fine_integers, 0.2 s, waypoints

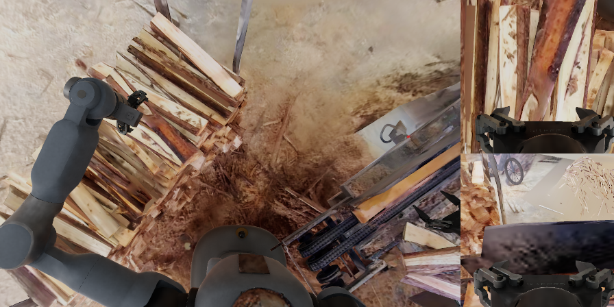R 308 -577 1032, 73 38 -57, 48 -88 2, 103. L 546 377 1056, 24 -3 -97, -87 43 -23, 103. Camera 220 59 1937, 23 1 -97, 4 -100 0
30828,-57690,103168,-25248,-6589,-13343,10320,54585,37680,105604,-15623,25008,-2310,10320

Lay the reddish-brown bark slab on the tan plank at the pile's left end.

30828,-57690,103169,-25248,-6589,-13343,10320,55087,36895,105524,-14607,25557,-1230,10320
